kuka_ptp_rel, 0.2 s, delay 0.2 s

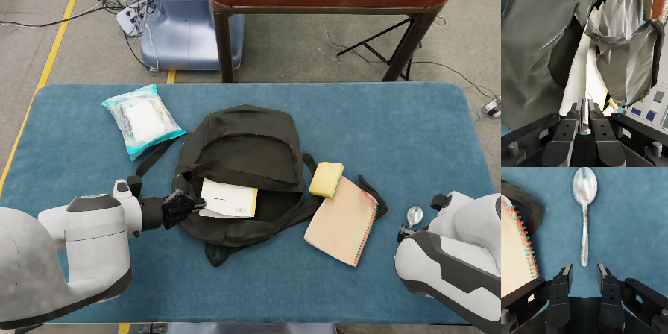R joints 7 -7 -34 -164 -10 157 -32, 326 -396 82, 0 1 -100, -52 -86 0, 32. L joints 2 9 -1 -150 -95 129 4, 440 121 98, 31 -76 -57, 46 -40 79, 6. Camera 221 -17 851, 39 1 -92, -1 -100 -1

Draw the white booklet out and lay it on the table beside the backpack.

L: PTP_REL {A1 0.13, A2 2.17, A3 0.09, A4 0.35, A5 -1.21, A6 -0.30, A7 2.29}
L: GRIP(2.6)
